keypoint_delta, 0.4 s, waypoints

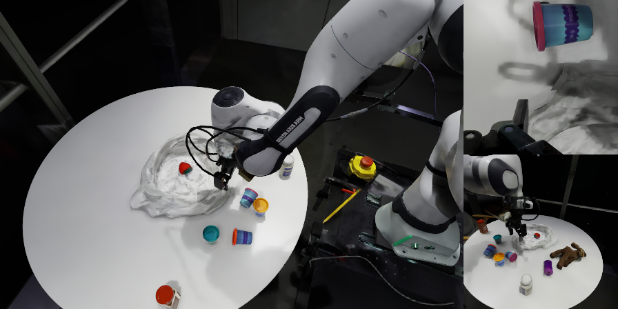R 4 745 461, 4 100 0, -58 2 -82, 84. Camera 860, 0 80 60, 100 0 0

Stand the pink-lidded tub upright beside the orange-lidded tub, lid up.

R556519476483503502504499499
